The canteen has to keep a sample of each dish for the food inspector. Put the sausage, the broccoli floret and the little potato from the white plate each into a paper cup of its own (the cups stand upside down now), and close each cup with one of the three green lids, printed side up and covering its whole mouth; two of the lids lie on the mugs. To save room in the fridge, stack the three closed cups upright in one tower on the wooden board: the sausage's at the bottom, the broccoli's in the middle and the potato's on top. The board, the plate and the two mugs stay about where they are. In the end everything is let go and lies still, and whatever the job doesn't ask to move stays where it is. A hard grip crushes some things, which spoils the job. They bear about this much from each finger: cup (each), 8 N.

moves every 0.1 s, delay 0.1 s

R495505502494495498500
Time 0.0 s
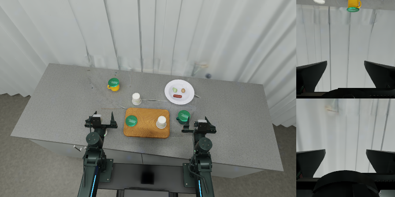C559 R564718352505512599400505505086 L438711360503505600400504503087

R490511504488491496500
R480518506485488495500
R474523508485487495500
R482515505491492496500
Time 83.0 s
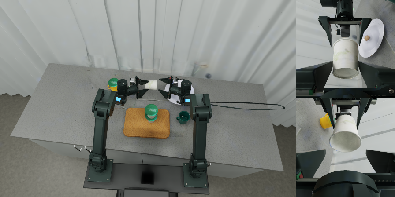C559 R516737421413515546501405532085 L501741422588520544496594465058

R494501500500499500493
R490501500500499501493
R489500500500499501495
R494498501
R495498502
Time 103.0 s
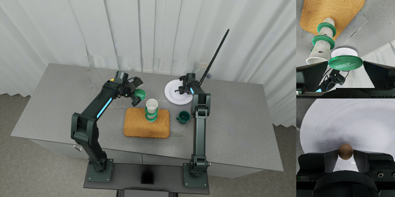C559 R565784434492593537402500479031 L484720390548581534445498583082

R495471498499499500500 L465499501502501497500
R492473496498499499500 L465499500502502498500
R487471491 L471500499501502498500
R482469486498500499500 L477500498501503498500
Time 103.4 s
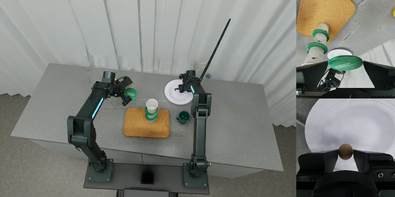C559 R563775431492594533402500478031 L469719391550578537444496583082

R479467484498501500500 L479500498501502497500
R487477489 L488500497
R488478488498501499500 L496500497
R486476484498501499500 L502499497
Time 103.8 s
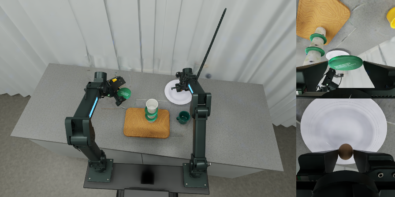C559 R556767425492595531403499478031 L463719391551577538445496583082

R479469481497500499500 L501499498
R484476489 L501500498
R487479487 L501499498
R486478483498502499500
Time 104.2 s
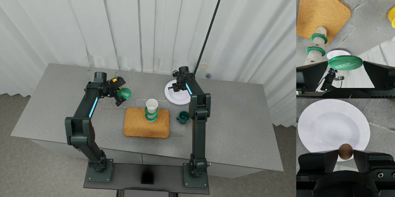C559 R550759419493596527403499477031 L464719391552577537446497584082

R479470481497501499500
R477468481
R478470479497501500500
R481472480497501499500
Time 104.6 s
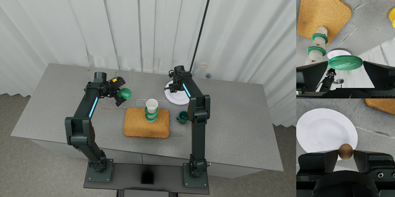C559 R542749412493597524403499476031 L464719391553577537446497584082

R480473479497501499500
R479472479497501499500
R480472480
R480473479498501499500
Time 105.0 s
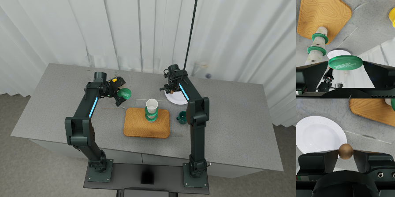C559 R533741404494598519403499475031 L464719391553577537446497584082

R480473478497501499500
R481475479497501499500
R480474479497502499500
R480474478498502499500
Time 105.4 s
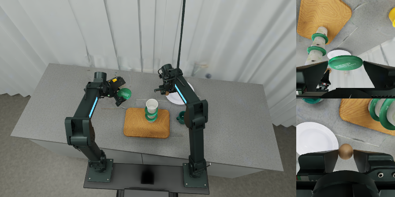C559 R525733396495599514403499475031 L464719391553577537446497584082

R481476479498501499500
R481476479498501499500
R480476478497502499500
R482478479497502499500
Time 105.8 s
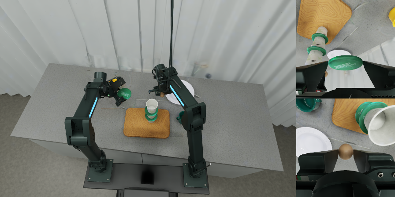C559 R516725389496599510403499475031 L464719391553577537446497584082

R482479478497501499500
R482481478497501499500
R482483479497501499500
R490490487
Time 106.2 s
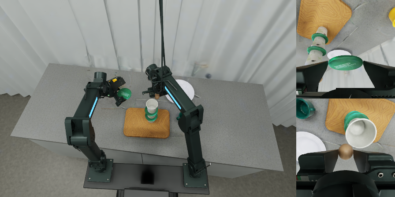C559 R508718381496600507403498474031 L464719391553577537446497584082

R493496489498502498500
R492497490498501498500
R490497489
R492497490498501499500
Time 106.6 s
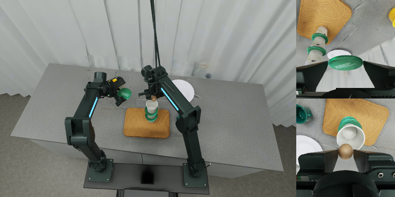C559 R504717377497600504403498474031 L464719391553577537446497584082

R496497494
R498501497
R499504498
R499506499
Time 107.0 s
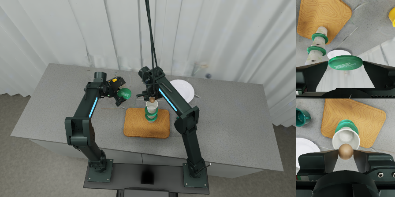C559 R503718375498600502403499475031 L464719391553577537446497584082

R499505500
R499502500500501501500
hold
R500497500
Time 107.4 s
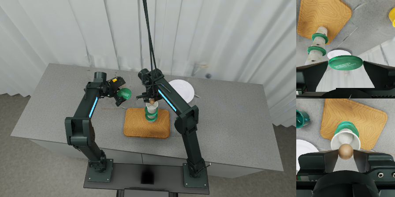C559 R503721375499600501403499475031 L464719391553577537446497584082

R501497501
R501497501
R501498500
hold
hold
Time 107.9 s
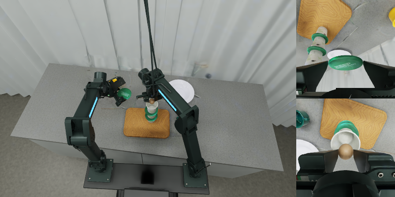C559 R503720375498600502403499476031 L464719391553577537446497584082

R500507500
R501515500
R500519502
R499516503
R498512503
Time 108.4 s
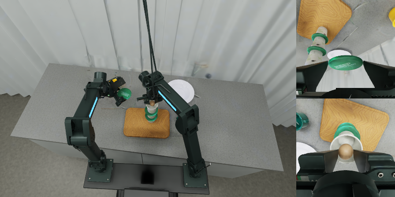C559 R503727374499600500403499476031 L464719391553577537446497584082

R499507503
R499506502
R499506502
R499507501
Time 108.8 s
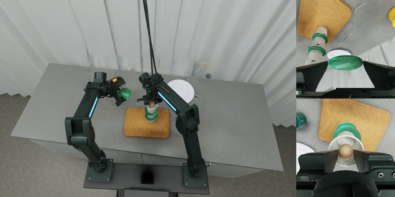C559 R503730375498600501403499476031 L464719391553577537446497584082

R499507501
R500507501
R499506502
R499503502
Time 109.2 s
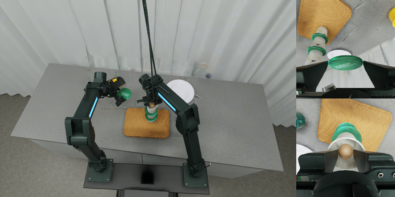C559 R503732375498600501403499476031 L464719391553577537446497584082

hold
hold
hold
R500500500501499500514
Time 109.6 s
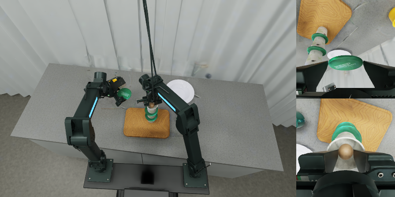C559 R503733375498600501403498476031 L464719391553577537446497584082

hold
hold
R500499500500500500496
R500499500500500499495
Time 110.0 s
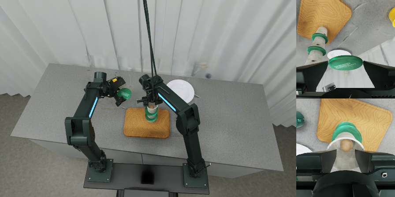C559 R503733375498600502403498476038 L464719391553577537446497584082

hold
hold
hold
hold
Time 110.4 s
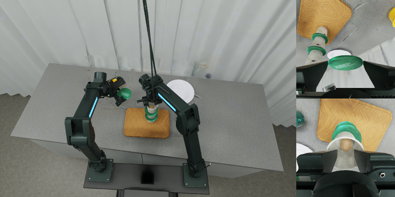C559 R503732375498600502403499476034 L464719391553577537446497584082

R500500500
hold
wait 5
R500488500 L509501497500503500500
R501476500 L519501494500506500500
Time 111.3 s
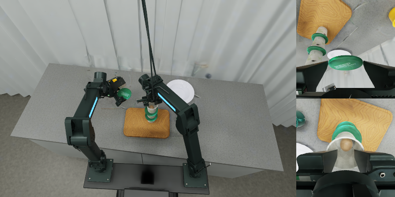C559 R503731375498600502403499476034 L464719391553577537446497584082

R506475499501500501500 L530502491500508499500
R512482497502499501500 L536503489501507499500
R514485497503498501500 L535504490501505499500
R523487498504498501513 L534503491501504500500
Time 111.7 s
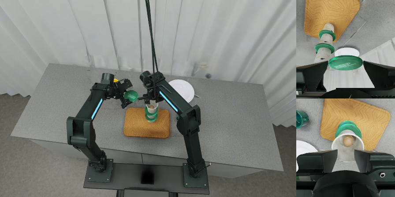C559 R506723375498600504403499475034 L477719386558576531456497590082

R532492498504497502513 L535504492500503501500
R536495499504498502508 L534503491500503500500
R535494500505497503514 L534504491500504500500
R534494498505496503513 L534505491500504500500
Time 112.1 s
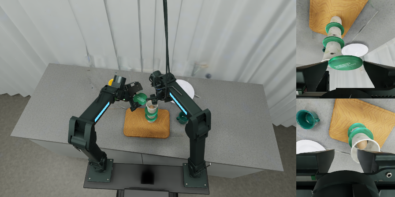C559 R519722373497600508404499473052 L491720381560575527462497592082

R534494498505497503508 L534505492501503501500
R531494498505497503514 L527503495501503501500
R526495499505497503514 L518503497501502500500
R522495499504497503508 L511502500501502500500
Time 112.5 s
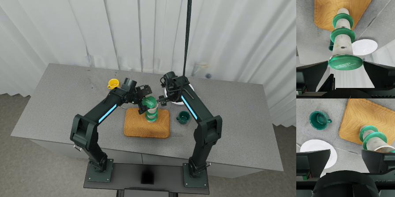C559 R532720372496599513404500471071 L502721378562575524467497594082

R517496499503497503500 L510502500
R514496499503497503500 L508502500500502501500
R507497500502498502500 L505501501
R505496500503498502513 L502502501
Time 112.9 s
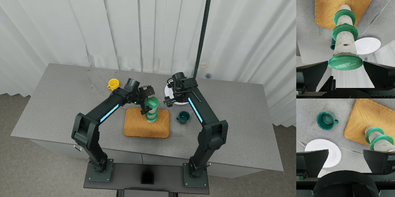C559 R539720372494599515405499469072 L505721377563575522470497595082

R505497500503498502513 L500503501
R507496500503498503508 L500502501
R506497500503498503500 L500502501
R505497499503498503500
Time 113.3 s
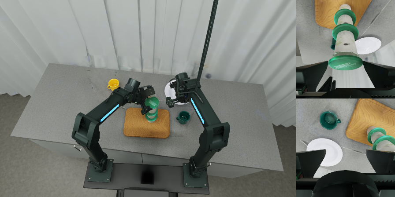C559 R542720371494598516405499467085 L505721377563575522470497595082

R505497500503498503500
R503497501503499503500
R500497501502499502500
R497497500
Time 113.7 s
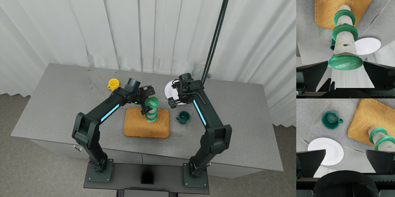C559 R544719371493598518406499467085 L505721377562575522470497595082

R497497500
R497497500
R498497500
R498498500
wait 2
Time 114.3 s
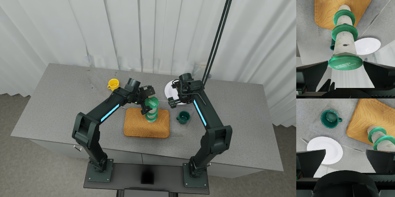C559 R543719371491598519406498466085 L505721377562575522469497595082

hold
hold
L501503500500501501500
L501506500499501502500
L501507500499501503500
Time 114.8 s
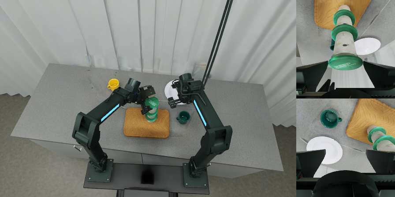C559 R543719371491598519406498466085 L505722378561576522470497595082

L500507499
L500508499
L499507499
L499506499
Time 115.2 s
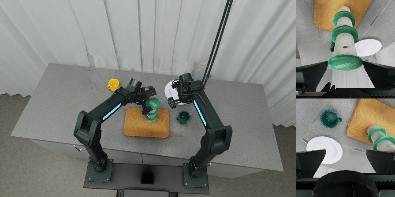C559 R543719371491598519406498466085 L506724377560577521471497596082

L499503499
L499502499
L499502498
L499503498
L499503498
L499502498
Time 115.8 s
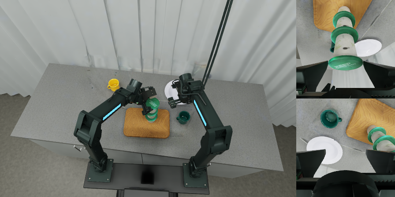C559 R543719371491598519406498466085 L506725378560577522471496596082

L499501499
L499501499
hold
L499501499499500500514
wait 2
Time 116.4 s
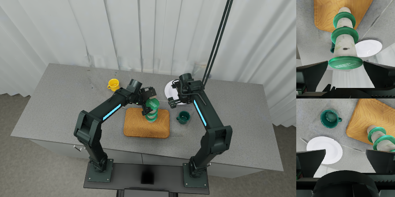C559 R543719371491598519406498466085 L505725377560577521471497596084

hold
L501498502
L501498501
L492493498
L484488495
L472485495500495500500
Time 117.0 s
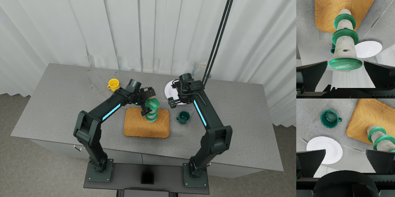C559 R543719371491598519406498466085 L502724377560577521470497595085

L466487496499490501500
L476493498498492502500
L476495501498493502500
L473496502498493502500
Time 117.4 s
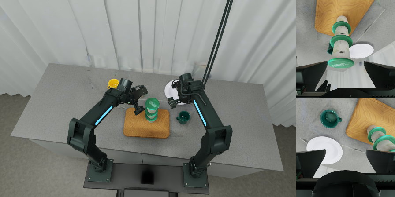C559 R543719371491598519406498466085 L492720377557578525462498592085

L471494504499492501500
L477495501500494501500
L482497500499496501500
L485497500499496501500
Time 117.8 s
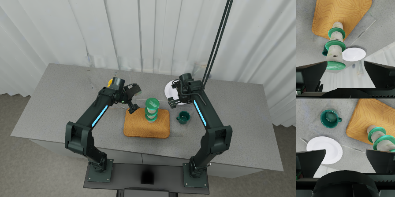C559 R543719371491598519406498466085 L482719379553579530454498589085

L488497500499495500500
L491496501500495500500
L492497501500496501500
L491498500499496501500
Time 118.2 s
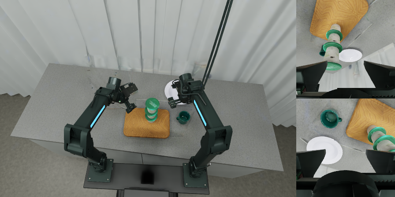C559 R543719371491598519406498466085 L479718379552579532450498587085

L490498500499495501500
L491498501500495501500
L494498501500497501500
L497499500
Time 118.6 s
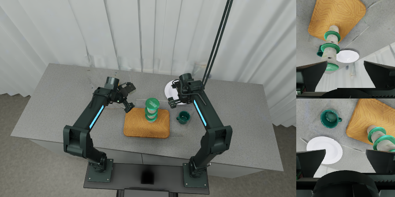C559 R543719371491598519406498466085 L476717380549580534446498584085

hold
hold
hold
hold
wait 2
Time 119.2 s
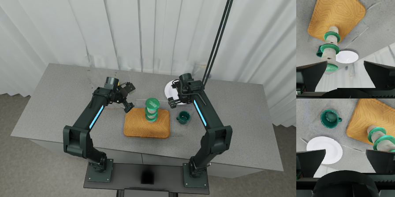C559 R543719371491598519406498466085 L476718380549580534445498584085

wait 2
L513501498500504501500
L526503497499509503500
L535504495499510503500
L533505495499507503500
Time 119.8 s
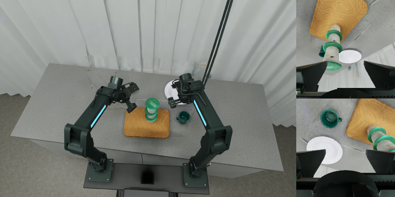C559 R543719371491598519406498466085 L484718378550582529453497588085

L529504496499505502500
L523504498500504502500
L518503499500503501500
L514502500500503501500
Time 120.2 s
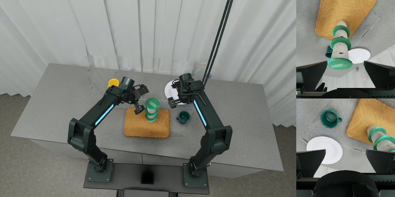C559 R543719371491598519406498466085 L493719376549583526459496591085

L512502501500503501500
L510502500500503502500
L509503499500503502500
L508503499500503502500
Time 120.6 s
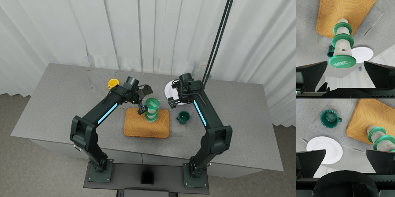C559 R543719371491598519406498466085 L498719376549584524462495592085

L508503499499503501500
L507503499499503501500
L506502499
L503502499
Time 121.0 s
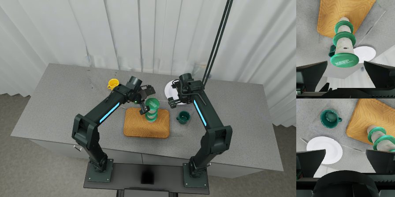C559 R543719371491598519406498466085 L500720376549584522465496593085

L501502500
L500502500
L500502500
L500502500
hold
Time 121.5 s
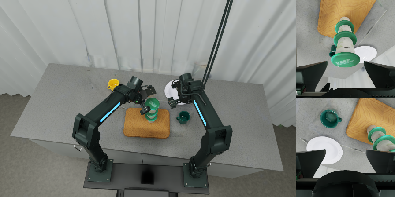C559 R543719371491598519406498466085 L501720375549584522465496594085

hold
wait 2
L500506500
L499511500
L502515502500501500500
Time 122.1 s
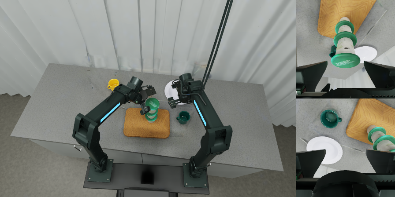C559 R543719371491598519406498466085 L500722375549585521465496594085

L504514503
L504509503
L506506502
L507503503
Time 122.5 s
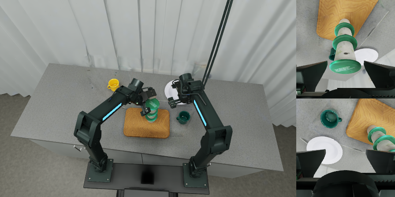C559 R543719371491598519406498466085 L501725376549585521466496594085

L508503503
L508501504
L508500504
L508500504
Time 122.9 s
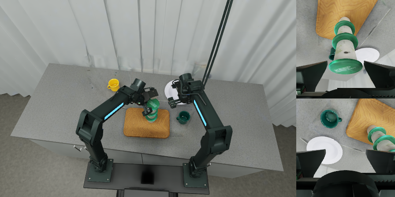C559 R543719371491598519406498466085 L504727377549585521467496594085

L506500503
L504500502
L502499502
L501499502
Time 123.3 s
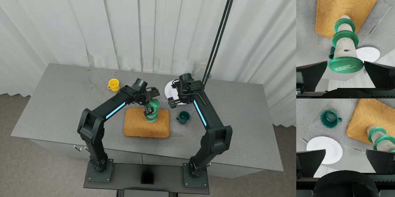C559 R543719371491598519406498466085 L506727377549585521467496594085

hold
hold
L500500501500499499492
L500500500500500499492
L500500500499500499493
